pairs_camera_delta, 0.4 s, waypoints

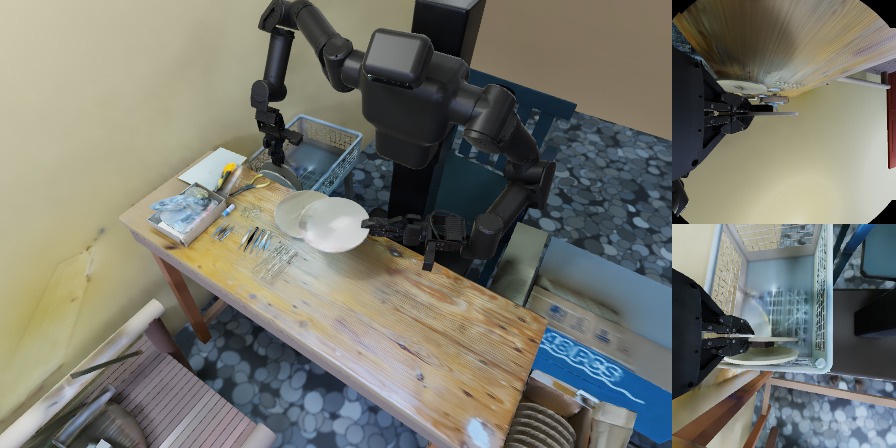R -234 -242 1720, 5 57 82, -48 73 -48, 7. L 83 6 1186, -99 -9 8, -1 -66 -75, 7. Camera 1343, 0 -66 -75

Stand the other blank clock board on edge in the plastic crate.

R: position x=-2 y=+6 z=+4 rotation rx=+0.0 ry=+0.1 rz=+0.0 grip=-7 | L: rotation rx=+0.0 ry=+0.1 rz=+0.0 grip=-7
